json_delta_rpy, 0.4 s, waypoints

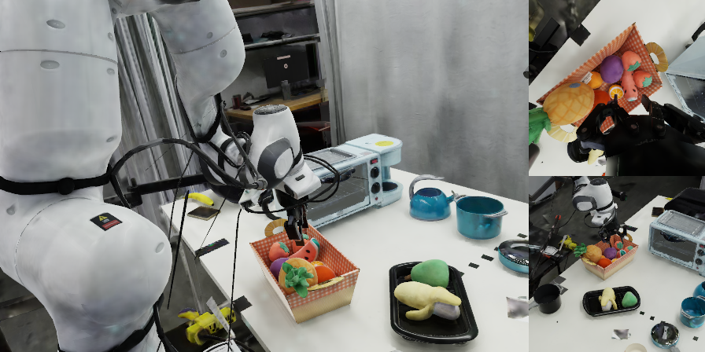R 447 280 137, 17 17 -97, 71 67 24, 58. Camera 39 -414 589, 41 85 -33, 86 -48 -18

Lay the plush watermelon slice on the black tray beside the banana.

{"arm": {"position": {"x": 11.1, "y": 9.6, "z": -0.8}, "rotation": {"roll": 0.0, "pitch": -0.2, "yaw": -0.1}}}
